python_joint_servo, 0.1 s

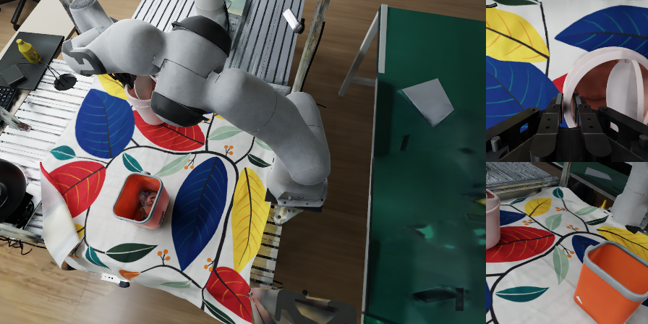R joints 18 42 -44 -93 33 121 10, 654 -200 172, 0 0 -100, -100 1 0, 13. Camera 69 386 998, 10 -41 -91, -97 -23 0
arm.servo_j([0.322, 0.732, -0.765, -1.622, 0.577, 2.117, 0.170])
arm.gripper.move(0.013)

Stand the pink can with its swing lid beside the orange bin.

arm.servo_j([0.374, 0.657, -0.806, -1.649, 0.529, 2.073, 0.203])
arm.gripper.move(0.000)
